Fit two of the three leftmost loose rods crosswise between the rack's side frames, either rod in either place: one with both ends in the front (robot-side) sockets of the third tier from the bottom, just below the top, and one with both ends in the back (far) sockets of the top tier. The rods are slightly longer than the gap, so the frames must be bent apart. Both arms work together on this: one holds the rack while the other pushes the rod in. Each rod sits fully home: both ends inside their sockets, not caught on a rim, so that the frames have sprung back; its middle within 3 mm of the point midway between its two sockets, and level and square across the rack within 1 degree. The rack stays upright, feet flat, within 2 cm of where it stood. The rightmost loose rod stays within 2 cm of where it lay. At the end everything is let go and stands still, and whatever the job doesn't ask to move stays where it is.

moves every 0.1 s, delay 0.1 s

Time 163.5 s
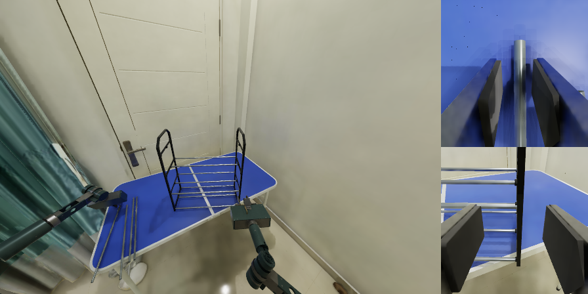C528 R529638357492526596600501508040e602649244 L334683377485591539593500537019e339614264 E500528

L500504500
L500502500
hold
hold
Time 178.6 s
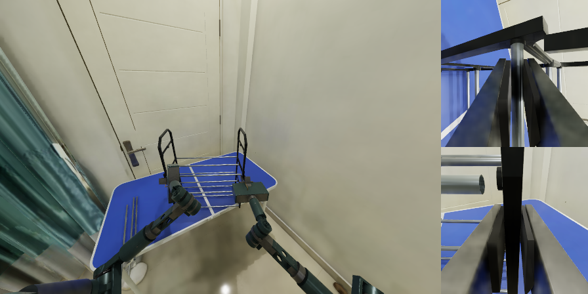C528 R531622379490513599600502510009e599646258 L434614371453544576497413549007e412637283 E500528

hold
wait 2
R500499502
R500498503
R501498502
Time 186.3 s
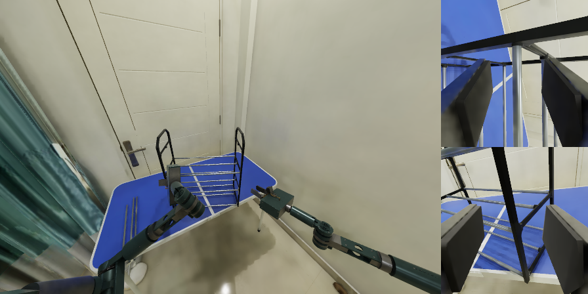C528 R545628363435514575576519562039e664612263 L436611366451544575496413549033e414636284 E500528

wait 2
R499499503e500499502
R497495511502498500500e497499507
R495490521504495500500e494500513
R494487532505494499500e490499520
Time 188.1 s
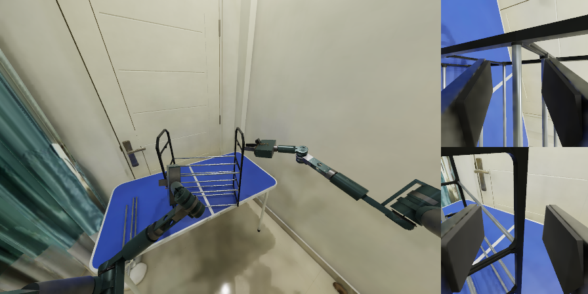C528 R538588414413521545547503588039e638591305 L436611366451544575496413549033e414636284 E500528

R500478508498497498500e488481512
R499487504e492489507
R499494502e497496503
hold
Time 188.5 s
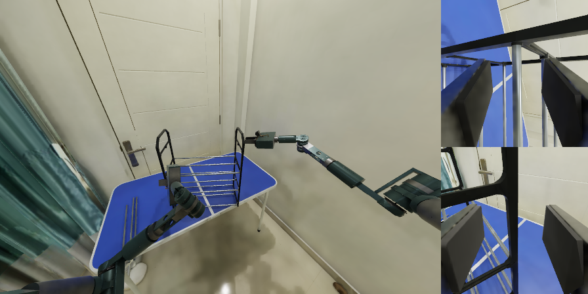C528 R538582417413523543545503589039e634585309 L436611366451544575496413549033e414636284 E500528

hold
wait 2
R495502502500499500500
R490505504
R487505505
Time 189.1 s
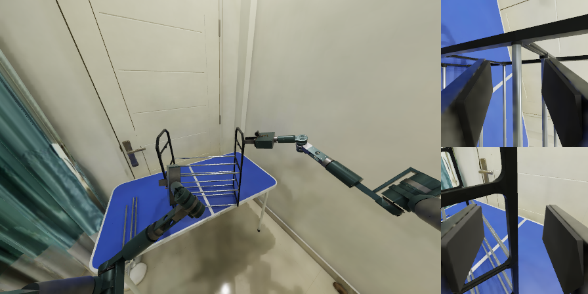C528 R536583417412523542544504590039e632585310 L436611366451544575496413549033e414636284 E500528

R488505504501499500500
R493503502
R493503503
R491503504
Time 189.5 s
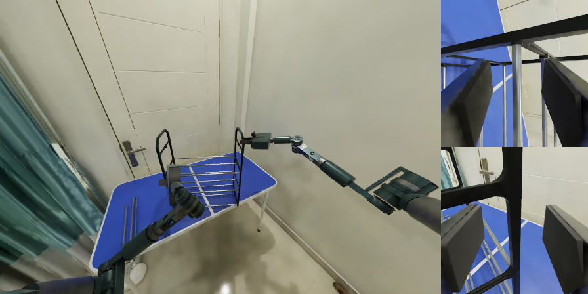C528 R532585419412523542544503590039e628586312 L436611366451544575496413549033e414636284 E500528

R491503503
R492503503501499500500
R493503503
R493502502
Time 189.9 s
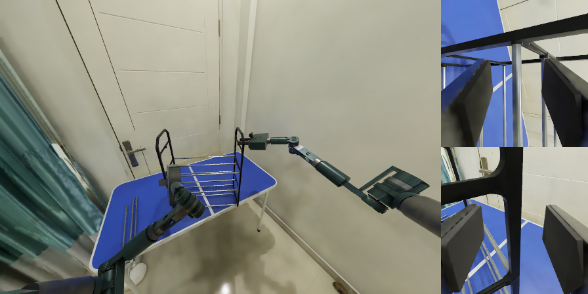C528 R528587420412522541543503590039e625586313 L436611366451544575496413549033e414636284 E500528

R495502502
R496502502
R496502502
R495501502501499501500
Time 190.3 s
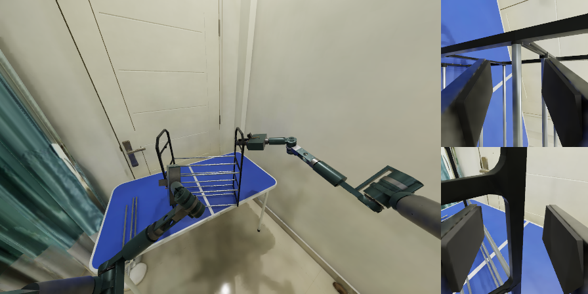C528 R527587421412522541542503590039e623586313 L436611366451544575496413549033e414636284 E500528

R496501502
R496502501
R496502501
R497501501
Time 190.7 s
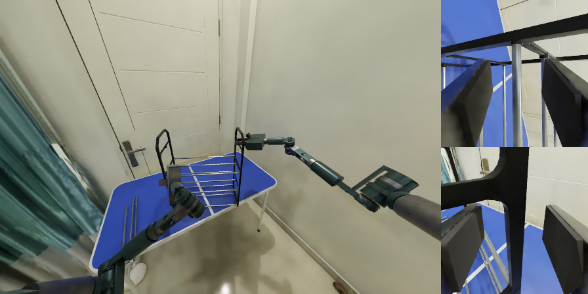C528 R525587422411521541542502591039e621586314 L436611366451544575496413549033e414636284 E500528

R497501502
R496501502
R496501501
R496501501
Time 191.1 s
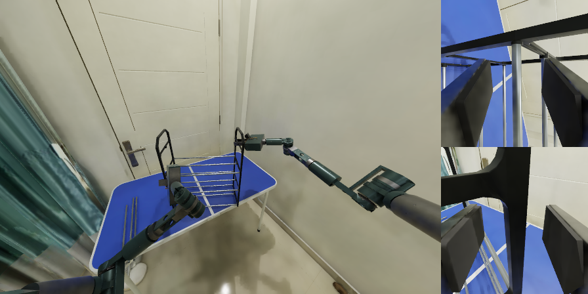C528 R523589422411521540542502591039e619587314 L436611366451544575496413549033e414636284 E500528

R497502502
R497502502
R497501501
hold
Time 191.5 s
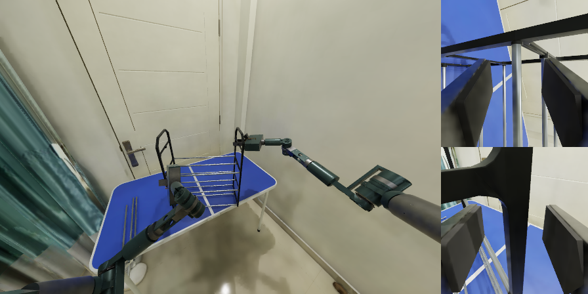C528 R522589423411521540542502591039e618587315 L436611366451544575496413549033e414636284 E500528

hold
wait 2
R501498501501500500495
R501497501502500501495
R500498501501500501490
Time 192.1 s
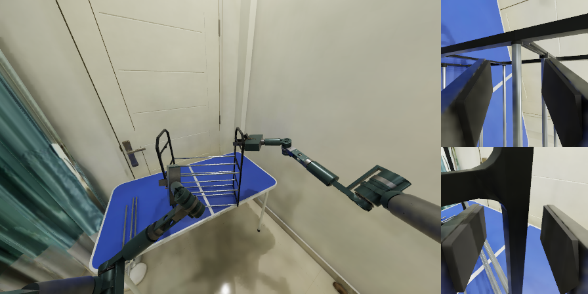C528 R523588423411520541542501591035e617587315 L436611366451544575496413549033e414636284 E500528

R500499500500500500490
R500500500500500500490
R500500500500500500490
R500500500500500500490
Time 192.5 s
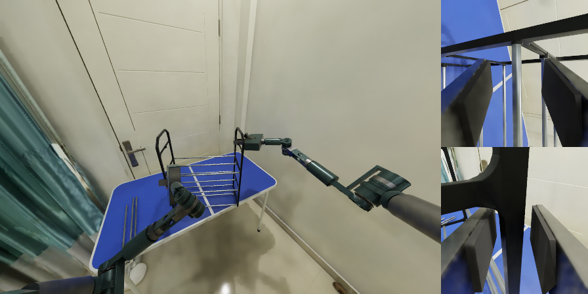C528 R523588424411520541542501591019e617587315 L436611366451544575496413549033e414636284 E500528

R500500500500500500491
R500500500500500500492
R500500500500500500495
R500500500500500500495 L478522484493498503500e484509490
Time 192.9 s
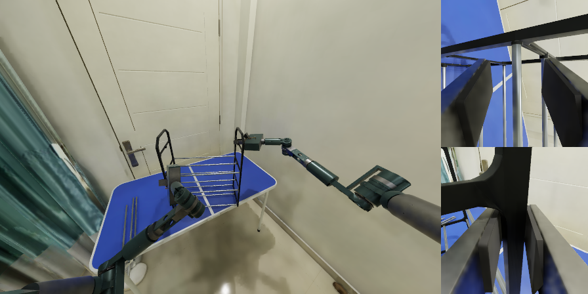C528 R523588423411520541542500591014e617587315 L435613364450545574496414550033e409638281 E500528

R500500500500500500505 L440559451480494509500e455521471
L433563443477494511500e448521466
L465531470488497506500e473510481
L493506494
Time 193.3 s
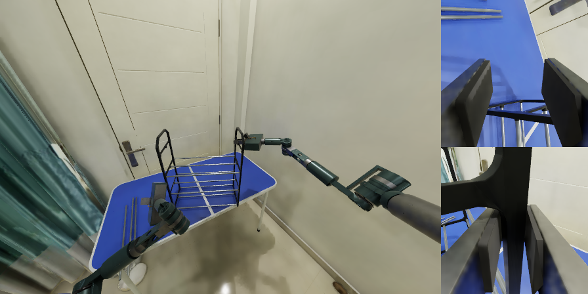C528 R522588424411520541542500591014e617587315 L415631348440555559501427568033e400642275 E500528

hold
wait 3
L498502501499501500500e497500499
L495508505496504502500e492500499
L490515511491507506500e486499499
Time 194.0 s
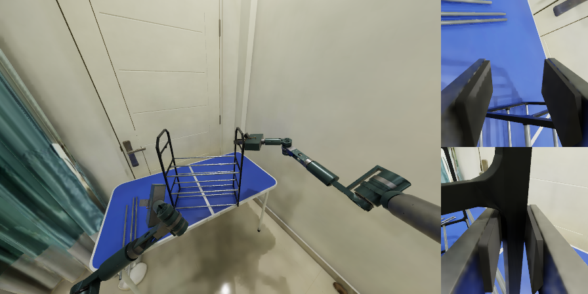C528 R523588423411520541542500591014e617587315 L416632349442556560504429570033e397642274 E500528

L483522515487509508500e480498499
L477528518484511510500e474497498
L471534519481513511500e469495498
L465537519478515510500e465493497
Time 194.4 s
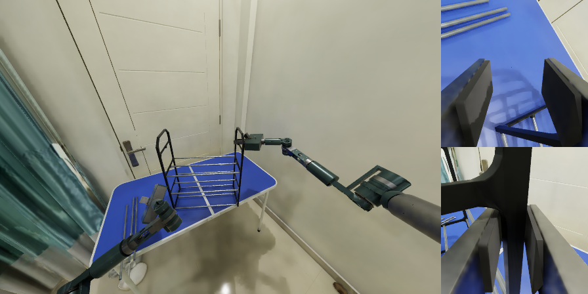C528 R523588423411520541542500591014e617587315 L405646357445563554529454584033e385640273 E500528

L458539518477516509500e462491496
L454539516477516507500e460489495
L450537513478517505500e459486494
L448532511480517503500e459484493
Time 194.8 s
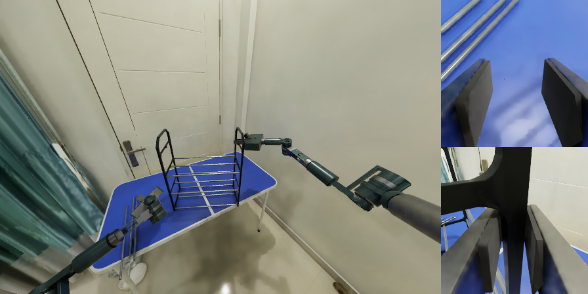C528 R523588423411520541542500591014e617587315 L390661364451574546552483583033e371636271 E500528

L447527508481516501500e461482493
L448521507484515499500e463480494
L450514507487514498500e465479493
L454507506490513497500e468479493
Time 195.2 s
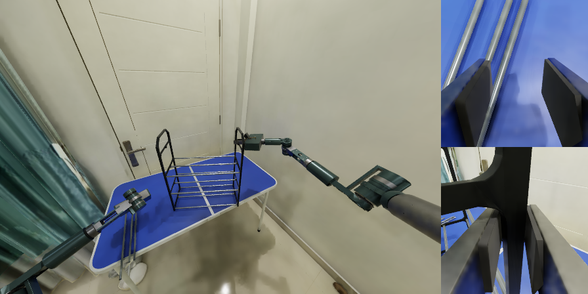C528 R523588423411520541542500591014e617587315 L367672367464586536573502568033e354627268 E500528

L458501507493512496500e471479493
L463496507496510496500e475480493
L469493506498508497500e479482494
L475492505499507497500e484485495
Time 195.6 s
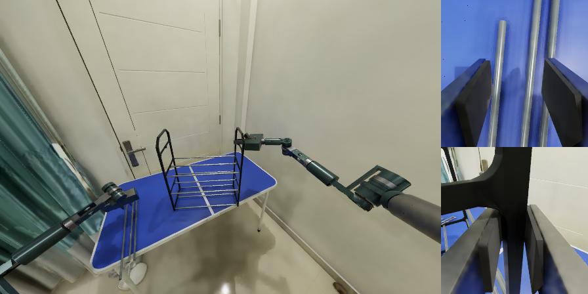C528 R523588423411520541542500591014e617587315 L354671370475590535583501556033e345620265 E500528

L482493504499505498500e489489496
L489495502e494494498
L496497501e497498499
hold
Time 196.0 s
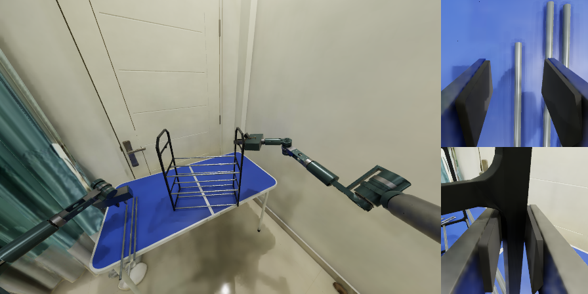C528 R523588423411520541542500591014e617587315 L350669370477591535585501553033e342618264 E500528

hold
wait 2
L499512503501501499500e502503498
L498533507501502499500e506508498
L497538505e507509499
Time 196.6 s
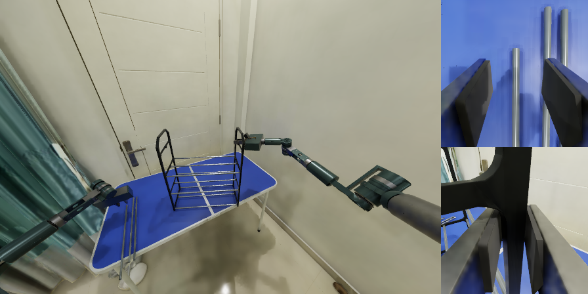C528 R523588423411520541542500591014e617587315 L348674373478590537585499552033e342618264 E500528

L500520501e505505501
L501504500
hold
hold
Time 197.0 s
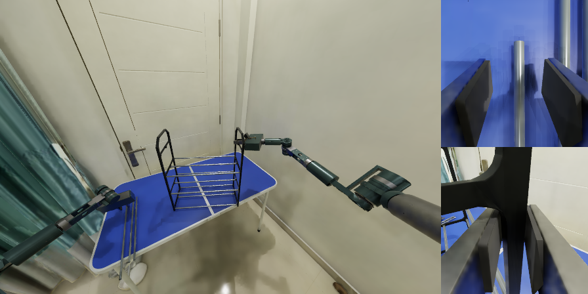C528 R523588423411520541542500591014e617587315 L349680373479591536586499552033e343620264 E500528

hold
L501502500499501500485
L501503500500501501485
L501503500500500500494
L501504499
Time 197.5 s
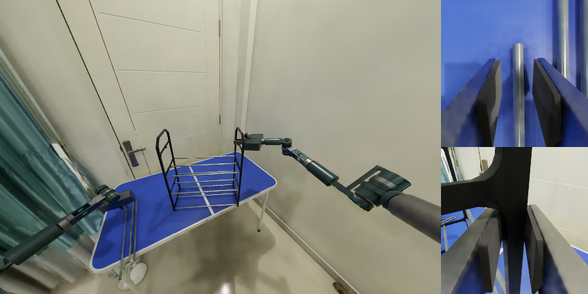C528 R523588423411520541542500591014e617587315 L349680373478591536586500551020e343620264 E500528

L500504500
L500504500
L500502500
L500503500
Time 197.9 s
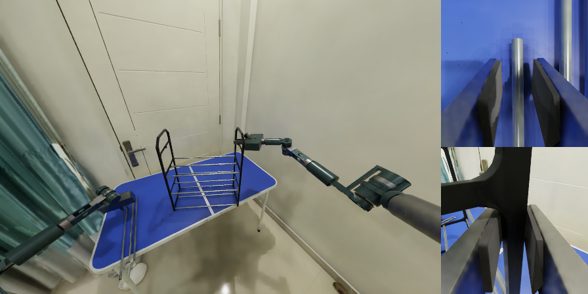C528 R523588423411520541542500591014e617587315 L349681373479591536586500551019e344620264 E500528

L500504500
L501504500
L500502500
hold
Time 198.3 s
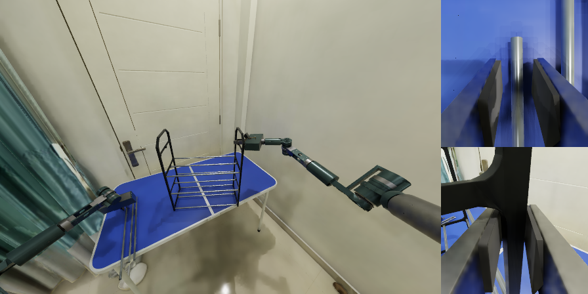C528 R523588423411520541542500591014e617587315 L349683373479591536586500551019e344621264 E500528

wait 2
L500502499
L500503499
L500504500
L500502500
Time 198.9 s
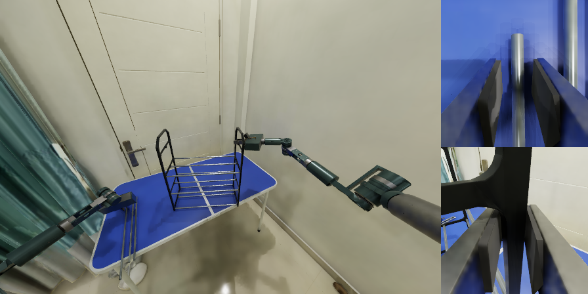C528 R523588423411520541542500591014e617587315 L349684373479591536586500551019e344621263 E500528

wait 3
L500502500
L500504500
L500504500
L500503500
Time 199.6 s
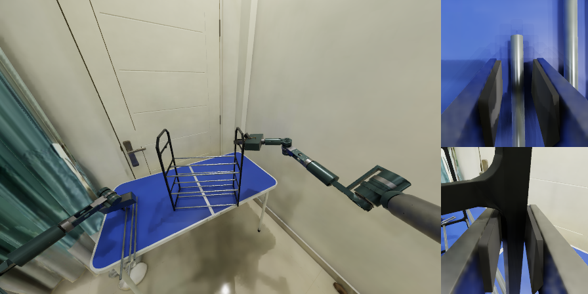C528 R523588424411520541542500591014e617587315 L349684373479591537586499551019e344621263 E500528

L500502500
hold
hold
L500502499
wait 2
L500502499
L499502499
L499502499
hold
L500502499
L500502499
L499501499
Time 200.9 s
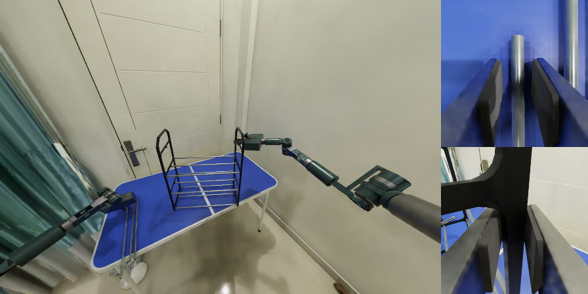C528 R523588424411520541542500591014e617587315 L349683374479590538586499551019e345621264 E500528

L499501499 B501500495
L500502499 B501500494
L500500499500501501482 B501500494
L499498498500501501482
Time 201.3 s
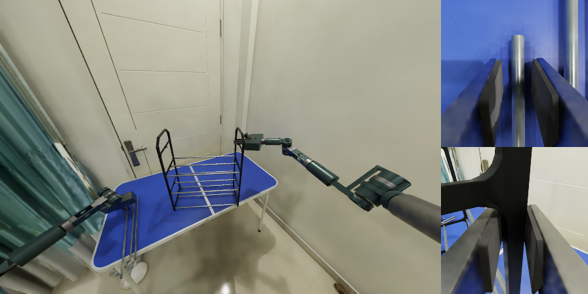C528 R523588424411520541542500591014e617587315 L349684374478590537586500551007e344621264 E500528

L500498499500501500494
L501499499500500500494
L501500500500500500494
hold
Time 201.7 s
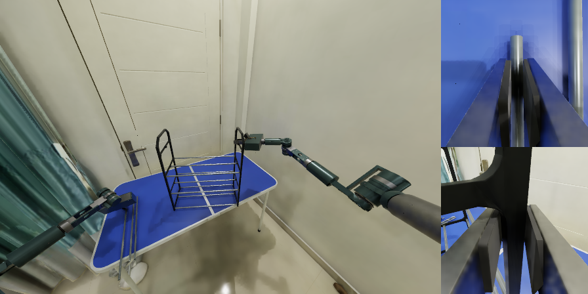C528 R523588424411520541542500591014e617587315 L349684373478590537586500551007e344621263 E500528

L500494500
L499488499
L499490500
L499490500
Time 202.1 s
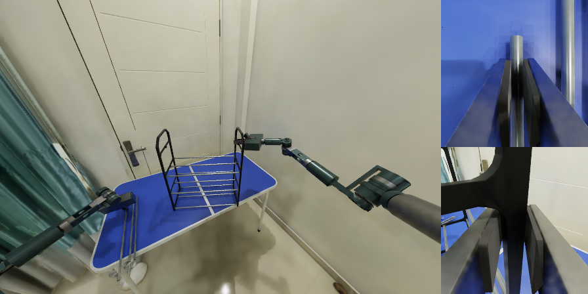C528 R523588424411520541542500591014e617587315 L349682372479591537586500551007e343620263 E500528

L499488500
L498490501
L499496501
hold
